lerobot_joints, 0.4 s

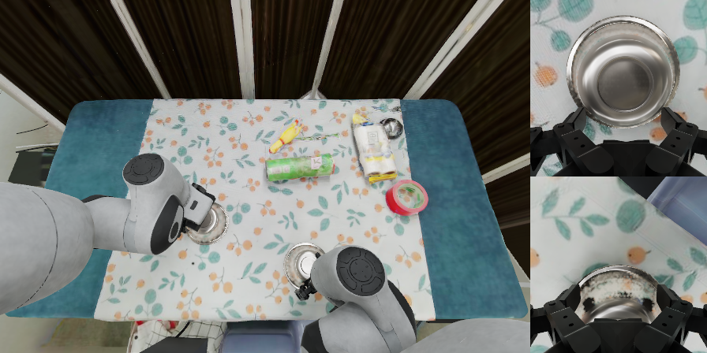R joints -9 5 24 -171 -16 174 127, 284 -147 23, -2 0 -100, -62 78 1, 85. L joints -7 17 2 -148 -2 164 63, 434 211 19, -1 -1 -100, -93 36 0, 85. Camera 267 -7 743, 39 2 -92, 6 -100 0
{"right_j1.pos": -9.1, "right_j2.pos": 4.9, "right_j3.pos": 23.9, "right_j4.pos": -170.7, "right_j5.pos": -16.1, "right_j6.pos": 173.6, "right_j7.pos": 127.2, "right_grip.pos": 100, "left_j1.pos": -7.1, "left_j2.pos": 16.5, "left_j3.pos": 1.5, "left_j4.pos": -148.3, "left_j5.pos": -2.4, "left_j6.pos": 164.4, "left_j7.pos": 63.0, "left_grip.pos": 100}

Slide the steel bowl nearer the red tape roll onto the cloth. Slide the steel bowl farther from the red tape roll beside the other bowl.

{"right_j1.pos": -3.9, "right_j2.pos": 8.9, "right_j3.pos": 20.6, "right_j4.pos": -164.1, "right_j5.pos": -20.8, "right_j6.pos": 171.7, "right_j7.pos": 133.5, "right_grip.pos": 100, "left_j1.pos": -13.3, "left_j2.pos": 15.3, "left_j3.pos": 1.1, "left_j4.pos": -150.5, "left_j5.pos": -1.4, "left_j6.pos": 165.7, "left_j7.pos": 55.2, "left_grip.pos": 100}
